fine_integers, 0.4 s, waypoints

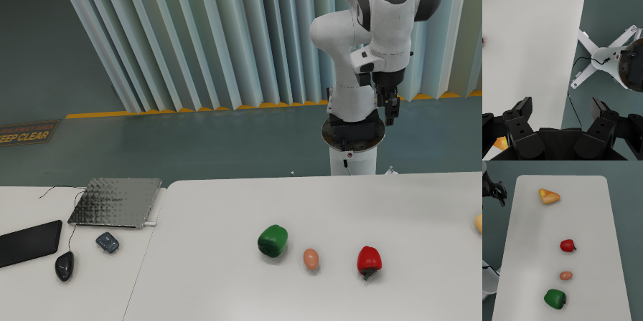R 356 48 281, 0 -2 -100, -100 -9 0, 73. Camera 1228 -120 1028, -69 -20 -70, -7 98 -20
35612,4775,28069,23106,-21073,196,7292

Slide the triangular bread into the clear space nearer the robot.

38908,10502,24583,24041,-20157,24,7300
